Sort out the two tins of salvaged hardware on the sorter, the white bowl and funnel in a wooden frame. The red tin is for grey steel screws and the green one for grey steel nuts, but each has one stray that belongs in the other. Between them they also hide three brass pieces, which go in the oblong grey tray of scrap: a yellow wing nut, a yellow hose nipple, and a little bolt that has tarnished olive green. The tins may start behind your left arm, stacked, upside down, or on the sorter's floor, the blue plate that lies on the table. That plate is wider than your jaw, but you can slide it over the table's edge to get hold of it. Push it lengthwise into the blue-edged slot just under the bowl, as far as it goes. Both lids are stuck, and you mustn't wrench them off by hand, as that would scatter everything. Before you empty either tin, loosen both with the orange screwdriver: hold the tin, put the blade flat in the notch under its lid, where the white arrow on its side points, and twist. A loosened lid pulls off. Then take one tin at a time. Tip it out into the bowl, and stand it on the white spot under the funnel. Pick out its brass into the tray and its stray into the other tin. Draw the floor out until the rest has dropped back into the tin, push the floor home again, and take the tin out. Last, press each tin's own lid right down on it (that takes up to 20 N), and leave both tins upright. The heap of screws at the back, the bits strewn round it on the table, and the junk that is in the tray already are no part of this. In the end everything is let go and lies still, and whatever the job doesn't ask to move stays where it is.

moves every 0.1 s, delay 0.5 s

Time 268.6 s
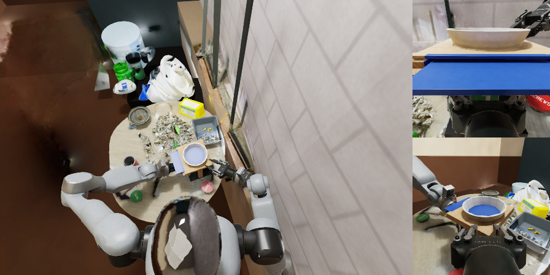C563 R501775356423539551555499583037e577764232 L489805367588534532534499406087e369716303

R501507498 L500501500500500500460
R501506498 L500501500500500500460
R501507499
R501507499
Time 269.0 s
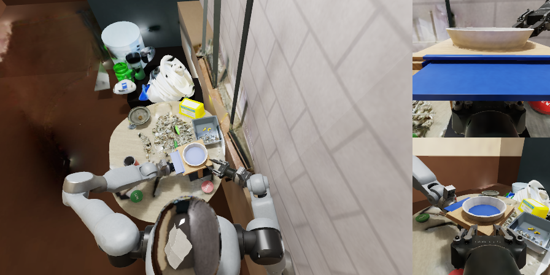C563 R501775356423539551555499583037e577764232 L490805368588534532535499406071e369716304

R501507498
R501507498
R501507499
R501507498
R501507498
R501507499
R501507498
R501507498
R501507499
R501507499
R501507498
R501507498 L497497499
R501507499 L493494498
R501507498 L482495494
R501507498 L474495491
R501507499 L470496490
R501507499 L471496489
R501507498 L472496488
